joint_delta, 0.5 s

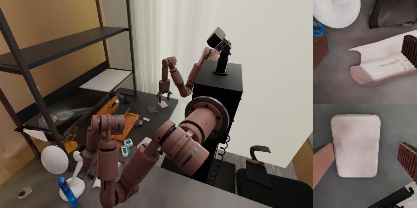R joints -69 104 119 -128 -20 140 14, 327 -336 28, 0 -1 -100, -64 -77 0, 72. L joints -112 -74 102 -141 -30 136 -50, 394 441 111, 31 0 -95, 1 -100 0, 81. Camera -43 740 778, 31 -76 -56, -93 -38 0

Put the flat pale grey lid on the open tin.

R500554519498442460456499 L505499502497503499500500
